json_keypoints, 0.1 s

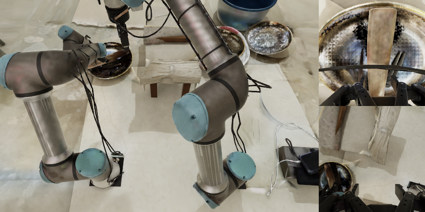R 435 179 448, 0 -1 -100, -96 -27 0, 82. L 712 402 77, 27 -43 -86, 85 53 0, 62. Camera -175 19 986, 50 2 -87, 2 -100 -1
{"right": {"points": [435.1, 179.9, 567.5, 484.5, 192.9, 447.5, 386.1, 164.8, 447.6]}, "left": {"points": [679.6, 453.5, 180.6, 746.3, 423.8, 77.0, 677.1, 380.5, 77.0]}}

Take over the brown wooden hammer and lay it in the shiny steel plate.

{"right": {"points": [435.2, 179.9, 567.4, 484.8, 193.0, 447.4, 386.0, 164.8, 447.5]}, "left": {"points": [679.3, 453.5, 204.4, 755.4, 429.5, 101.0, 667.8, 374.7, 100.7]}}
